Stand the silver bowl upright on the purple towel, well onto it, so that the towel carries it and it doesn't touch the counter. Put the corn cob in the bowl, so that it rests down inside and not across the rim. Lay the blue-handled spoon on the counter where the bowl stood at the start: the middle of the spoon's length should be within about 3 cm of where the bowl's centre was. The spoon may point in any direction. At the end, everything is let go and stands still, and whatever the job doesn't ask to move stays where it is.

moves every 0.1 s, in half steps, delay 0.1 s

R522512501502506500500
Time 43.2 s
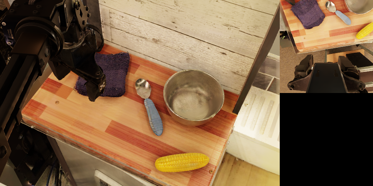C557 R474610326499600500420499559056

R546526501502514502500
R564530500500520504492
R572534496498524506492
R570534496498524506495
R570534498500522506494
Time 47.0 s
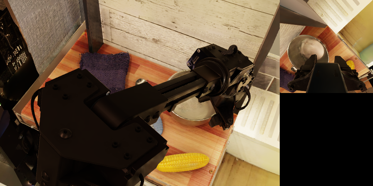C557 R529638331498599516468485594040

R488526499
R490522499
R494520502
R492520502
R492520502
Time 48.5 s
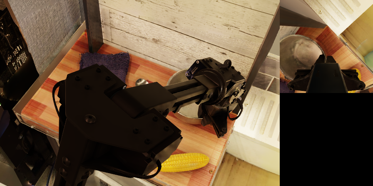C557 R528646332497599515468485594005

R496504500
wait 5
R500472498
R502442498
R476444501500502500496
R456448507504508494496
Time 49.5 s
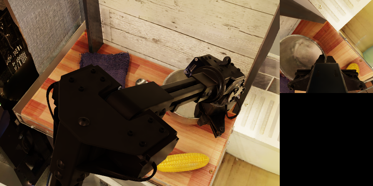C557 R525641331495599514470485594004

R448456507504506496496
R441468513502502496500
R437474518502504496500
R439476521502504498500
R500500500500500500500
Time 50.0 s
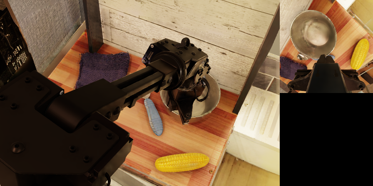C557 R509635334495599514475485596000

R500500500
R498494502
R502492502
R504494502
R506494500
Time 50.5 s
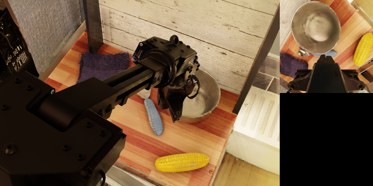C557 R508636333494599513474486596000

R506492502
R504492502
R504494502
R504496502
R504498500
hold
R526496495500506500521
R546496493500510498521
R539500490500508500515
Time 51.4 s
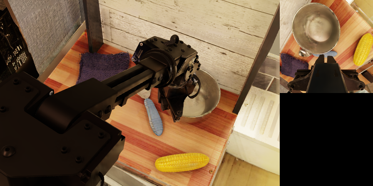C557 R511635334497599515477484596018

R537506488500506500520
R535508490498506500518
R533508492498506500510
R526508493500504502500
R522508493500502502500
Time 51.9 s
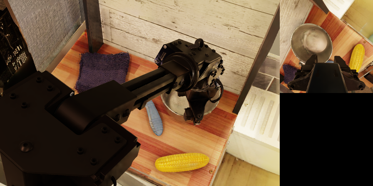C557 R519635332499599516483484597037

R520506493498504502500
R516506495
R516506495500502500500
R516506495
R512506495
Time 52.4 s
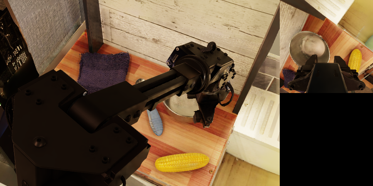C557 R523636331499599516485484598037

R508504494
R504504496
R502504498
R502504498
R502504498
R502504498
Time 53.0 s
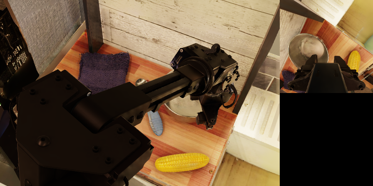C557 R524636331499599516485484598037

hold
hold
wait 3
R496518504
R492530508
R490534505
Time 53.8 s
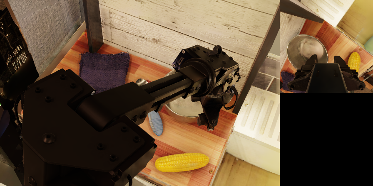C557 R525639332500599516485484598037

R492522504
R492518502
R492520504
R490520503
R490520503
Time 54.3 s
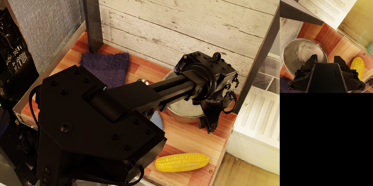C557 R525643332501599516485484598037

R490520503
R490520503
R490516501
R490508501
R492504502
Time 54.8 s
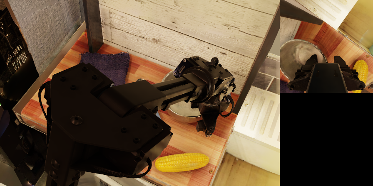C557 R525646333501599516485484598037

R492502502500500502463
R492504502500500502463
R492504502500500502477
R494502502500502502495
hold
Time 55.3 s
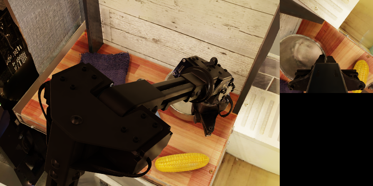C557 R525646333500599516484484597005

R496502500
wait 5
R502474500
R506448498
R480444499
R458448502502498494496
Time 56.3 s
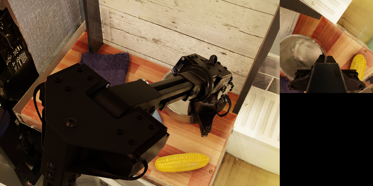C557 R522642332497599515487485598005

R456456503502496494496
R447468511502494496496
R441472515502496496496
R447474515502496496496
R445478521502494494496
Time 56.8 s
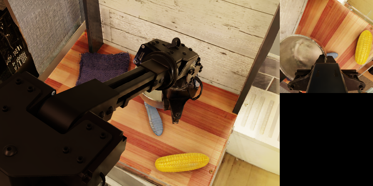C557 R507635335497599516488484598005

R440480525500494494496
R447482523500494496496
R446486529502492496496
R448490529502494496496
R452492529502494496496
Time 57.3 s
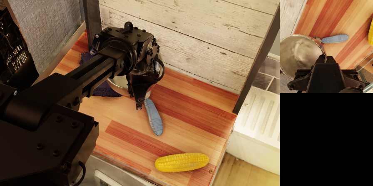C557 R492634340497599515488484598004

R471492520502494496496
R481498519502496496496
R487502521
R487502521502496496496
R491498522504496496496
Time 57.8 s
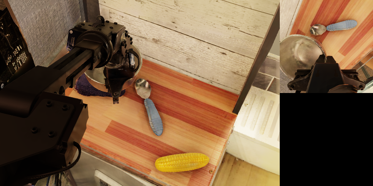C557 R484636343496599513487486598004

R495496520504496496496
R497496518504498496496
R497496518504498494496
R497496520504496494496
R495496518504498496496
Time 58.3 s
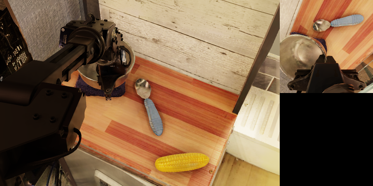C557 R481637345496599513487486598004

R499494514
R505492510504496496496
R509490511504496496496
R509490511504498496496
R510490509504498496496
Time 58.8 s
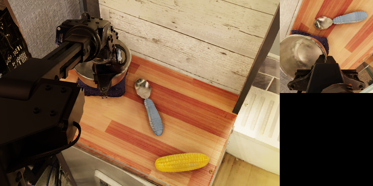C557 R480637346496599513487486598004

R510492509
R506494506
R506496502
R504498502
hold
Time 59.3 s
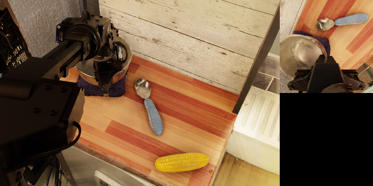C557 R480637347497599515486485598004

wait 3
R498510496
R498520496
R498524492
R498518492
R497518490
R496518494
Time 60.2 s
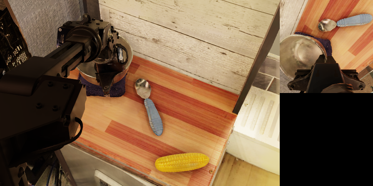C557 R481639348498598517486483597004

R498520494
R498520494
R498518494
R498514492
R496510492
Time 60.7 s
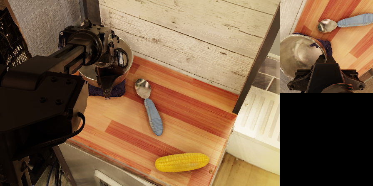C557 R481641349499598518486482597004

R496508492
R496508492
R496508492496500502535
R497510490496500502535
R498506494498500500525
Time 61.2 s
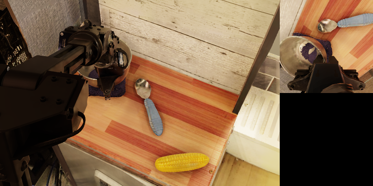C557 R481642348498599517486483598031

R500502498500500500507
hold
hold
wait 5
R504472500
R508444498
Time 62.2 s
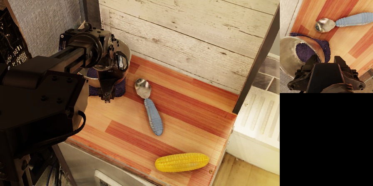C557 R480642347498599516486484598037

R513420491
R515404489502500500500
R532434470500502498506
R547470457500502498506
R549484453496504498500
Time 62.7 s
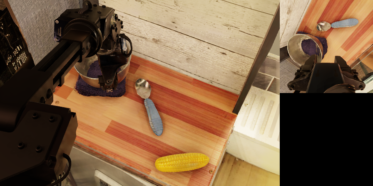C557 R485627342498599515484484597042

R553500447492506500506
R557506449494504498505
R553508453494504498500
R551512455496504500505
R553518453496504500505
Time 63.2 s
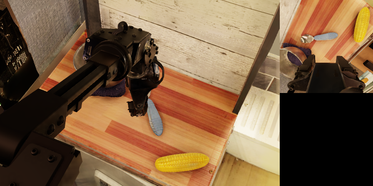C557 R497630330499600509484491598049

R551520455494506498500
R551520455494506498500
R549522455
R547524457494504500500
R530516470494504500500
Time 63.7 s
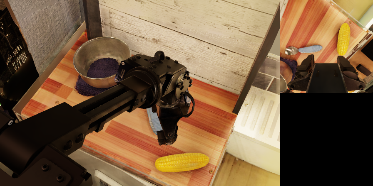C557 R509635319500600505485495599051

R523514477
R523514479496500500500
R521516477
R517514481
R515510485
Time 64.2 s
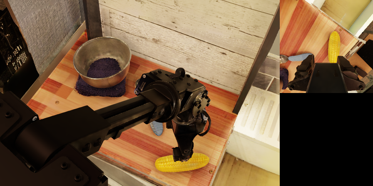C557 R513638315500600503486497599051

R515510487496502498500
R513510487
R511508487
R513508487
R511506491
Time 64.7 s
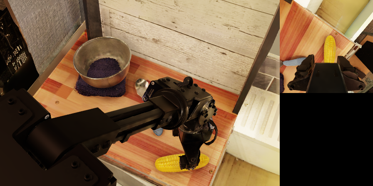C557 R516640313501600502486498599051

R504504494
R502502496
hold
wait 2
R502516496
R500530496
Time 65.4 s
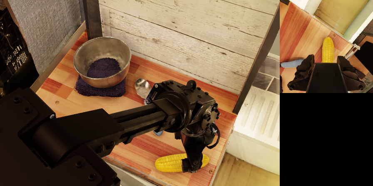C557 R517641313502600502486498599051

R498532496
R498526496
R498522498
R498518498
R498516498
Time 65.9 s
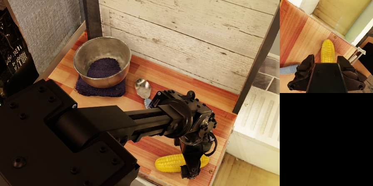C557 R517648312502600502486498599051

R500516500
R500516498
R500514498
R500508498
hold
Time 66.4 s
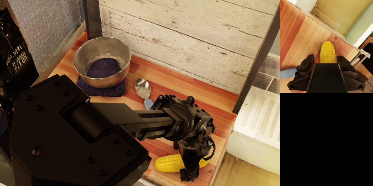C557 R517651312501600502487499599051

R498500500498500500463
R500500500500500500463
R500500500500502500476
R498500500500502502485
R500500500500500502485
